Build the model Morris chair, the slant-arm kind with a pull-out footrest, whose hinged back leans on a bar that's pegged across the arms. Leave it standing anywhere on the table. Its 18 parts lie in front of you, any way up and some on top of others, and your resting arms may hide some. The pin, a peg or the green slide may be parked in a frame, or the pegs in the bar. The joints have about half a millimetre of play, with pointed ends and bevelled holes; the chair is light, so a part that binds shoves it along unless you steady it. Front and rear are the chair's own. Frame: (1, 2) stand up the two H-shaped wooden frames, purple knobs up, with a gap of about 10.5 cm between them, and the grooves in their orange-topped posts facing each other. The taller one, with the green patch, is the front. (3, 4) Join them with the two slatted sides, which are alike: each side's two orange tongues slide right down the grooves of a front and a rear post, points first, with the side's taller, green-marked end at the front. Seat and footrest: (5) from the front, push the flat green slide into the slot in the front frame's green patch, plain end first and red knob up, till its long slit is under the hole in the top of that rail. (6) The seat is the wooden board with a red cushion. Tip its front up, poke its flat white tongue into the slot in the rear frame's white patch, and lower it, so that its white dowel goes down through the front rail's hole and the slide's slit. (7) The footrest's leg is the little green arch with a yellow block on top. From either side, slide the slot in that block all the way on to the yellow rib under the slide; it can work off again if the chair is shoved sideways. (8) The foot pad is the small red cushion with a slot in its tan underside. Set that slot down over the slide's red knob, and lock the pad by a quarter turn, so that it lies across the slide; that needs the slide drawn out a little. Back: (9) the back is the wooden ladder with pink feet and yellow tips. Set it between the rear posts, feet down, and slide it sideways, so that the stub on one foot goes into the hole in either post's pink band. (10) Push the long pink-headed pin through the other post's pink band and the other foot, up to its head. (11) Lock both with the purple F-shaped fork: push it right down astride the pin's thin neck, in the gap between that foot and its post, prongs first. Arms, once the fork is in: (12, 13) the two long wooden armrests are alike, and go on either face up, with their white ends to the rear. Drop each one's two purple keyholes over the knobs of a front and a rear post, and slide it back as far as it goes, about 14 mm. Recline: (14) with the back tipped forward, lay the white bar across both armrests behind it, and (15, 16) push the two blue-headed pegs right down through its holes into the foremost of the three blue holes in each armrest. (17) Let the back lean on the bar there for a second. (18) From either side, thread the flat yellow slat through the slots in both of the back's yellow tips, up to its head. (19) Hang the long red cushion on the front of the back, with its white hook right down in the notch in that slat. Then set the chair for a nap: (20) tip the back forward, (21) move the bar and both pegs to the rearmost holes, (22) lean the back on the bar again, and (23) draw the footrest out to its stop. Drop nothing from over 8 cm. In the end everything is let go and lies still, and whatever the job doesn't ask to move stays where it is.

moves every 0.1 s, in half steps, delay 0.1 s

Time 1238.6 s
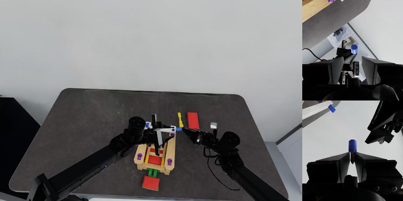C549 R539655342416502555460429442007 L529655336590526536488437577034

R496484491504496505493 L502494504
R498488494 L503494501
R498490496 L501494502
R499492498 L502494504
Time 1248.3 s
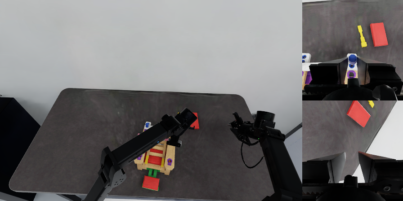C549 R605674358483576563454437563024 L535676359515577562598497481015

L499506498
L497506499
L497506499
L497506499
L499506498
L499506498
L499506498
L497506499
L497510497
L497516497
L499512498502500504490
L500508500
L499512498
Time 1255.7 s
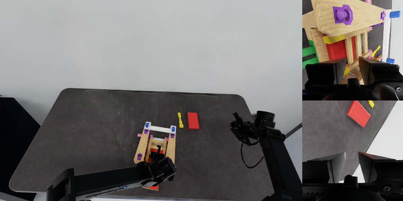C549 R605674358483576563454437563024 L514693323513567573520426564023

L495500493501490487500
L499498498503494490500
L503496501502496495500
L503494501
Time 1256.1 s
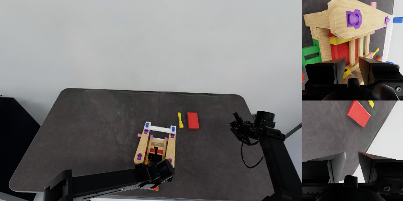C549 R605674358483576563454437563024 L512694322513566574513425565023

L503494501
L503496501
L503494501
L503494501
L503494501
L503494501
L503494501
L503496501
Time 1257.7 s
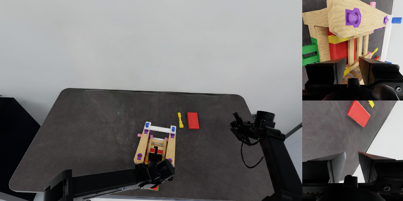C549 R605674358483576563454437563024 L513694323514566574511424565023

L504532520
L506520521
L507508523
L503492518496502502500
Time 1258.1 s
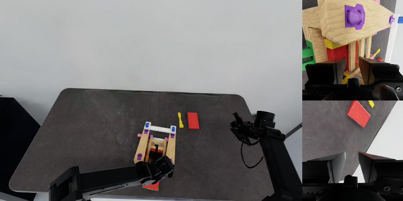C549 R605674358483576563454437563024 L514698327514566574512425565023

L502480516493502503500
L501464519491502504500
L501452523489502505500
L501452530488502503500
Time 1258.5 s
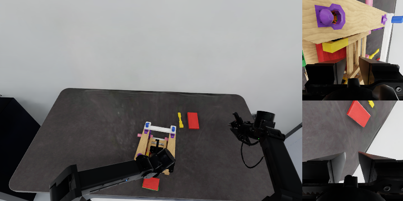C549 R605674358483576563454437563024 L514693331514569571513428568023

L502458532487502505500
L503466538487502505500
L504470542487502505500
L504478548486502503500
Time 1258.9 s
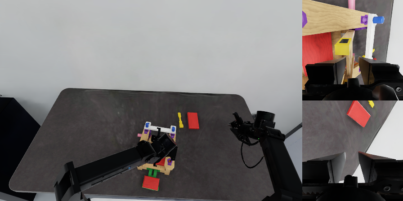C549 R605674358483576563454437563024 L516683339513574566513433573023

L505482550486504503500
L507492553487504505500
L509498555487504505500
L508506546486504503500
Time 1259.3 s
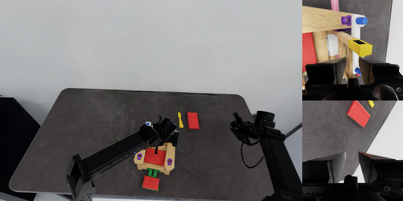C549 R605674358483576563454437563024 L517679350511578561514438577023

L506510541486504503500
L507514532488504503513
L506516526491504504513
L505512511494504502507
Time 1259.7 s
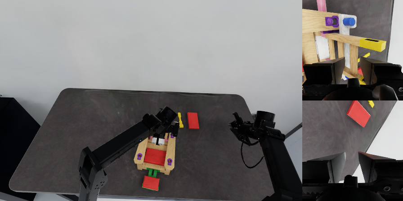C549 R605674358483576563454437563024 L518679358510582557514442580031

L501508502
L497486486498500501500
L492464475
L493450468
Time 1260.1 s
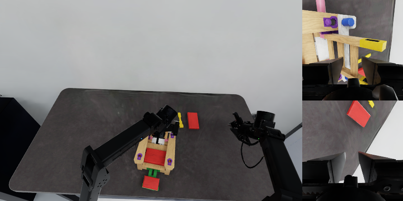C549 R605674358483576563454437563024 L518678358510583555515444581035

L493450466
L495476478500498500500
L499494492
L503504501
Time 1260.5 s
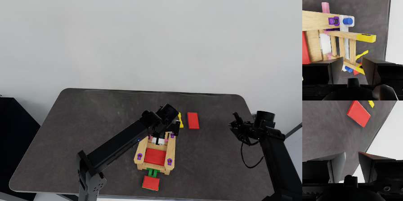C549 R605674358483576563454437563024 L518670354510582557514443581035

L503506501
L500506500
L500506500
L500506500
L500506500
L500506500
L500506500
L499506498
L501506497
L500504500
L500504500
L500504500
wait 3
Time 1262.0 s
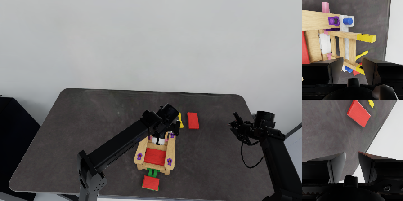C549 R605674358483576563454437563024 L518670354510582556514443581035

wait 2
R493516505501494491500 L470506495498494501500
R486530508503488481500 L440510490496486502500
R483538511505484476500 L424510488496480502500
R490520508506488482500 L454504493499486498500
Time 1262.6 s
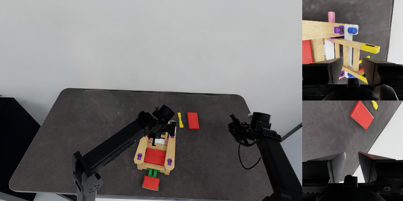C549 R603678358484577562447440561024 L510672353506583555511445583035

R491518510508488482500 L454506493497486499500
R483526511509486479500 L441508492498482501500
R477536512509484475500 L424510488496478502500
R487520510508490482500 L451506492498486501500
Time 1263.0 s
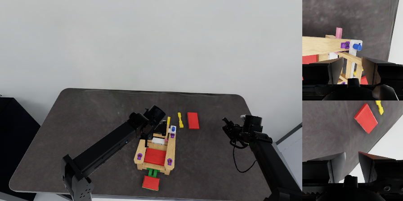C549 R600684359488577563436445554024 L500673352500584554502446584035

R486516512508490482500 L451508490498486501500
R477524514509486479500 L439510488496484502500
R467534515510484477500 L424510488496478502500
R479520513508490484500 L451506492498486501500
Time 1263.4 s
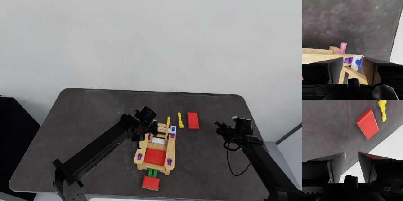C549 R595690360491575565425452546024 L489674350494585552494448585035

R480520515508490484500 L451508490496486502500
R471526518509488479500 L438510486496484502500
R463536520510484477500 L422512484496480502500
R476520516508490484500 L452506489498486501500
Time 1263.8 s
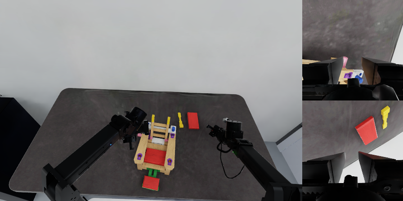C549 R589695362494573568417459537024 L477676349487586549486450585035

R477518518510492483500 L453508491496486502500
R464524523511490478500 L438510486496484502500
R452534526510486477500 L422512482494480502500
R472518520508490484500 L453506487496488502500
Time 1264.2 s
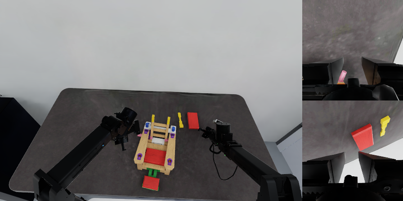C549 R582701365498570571410468529024 L466678348481587546477451584035

R472516522511492485520 L454508488496488502500
R461524527511490480520 L438512486496484502500
R446534531512486476511 L423512486497480503500
R468518522508490484500 L454508488497488503500
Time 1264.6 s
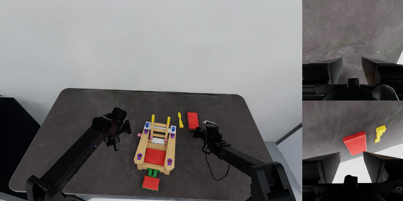C549 R574706369500567575405477520043 L454679346475588541468453582035

R469514524511492485500 L455508490496488502500
R456520531514490481500 L440510486496486502500
R440530533514486477500 L424512483494482502500
R462514524509492485500 L454506488498490501500
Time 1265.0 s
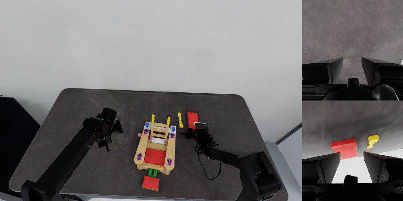C549 R566711373501562578402487512043 L443681345470588536460454579035

R465512525511492485500 L455508490498490501500
R456518529514492481500 L441510487496486502500
R444528527513488479500 L432512487495482504500
R459516521509492485500 L455508490497490503500
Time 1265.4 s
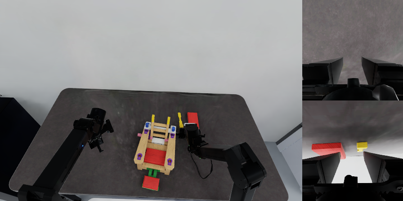C549 R557716378503557582400498505043 L432682343465589531452455576035

R486504512506498493500 L464506491498492501500
R500500504 L464506491498492501500
L467506492498492501500
L474504494498494501500
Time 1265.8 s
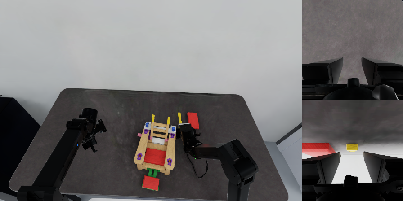C549 R553716380503554584400502502043 L424684342462589527447456572035

L478504494498496501500
L482504494498496501500
L485504495
L485506495498498501500
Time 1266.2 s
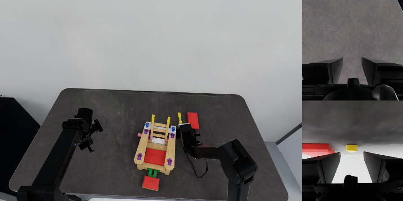C549 R553717380503554584400502502043 L420684341461589525445456571035

L485504495500496500500
L487504495
L492504497
L498502496
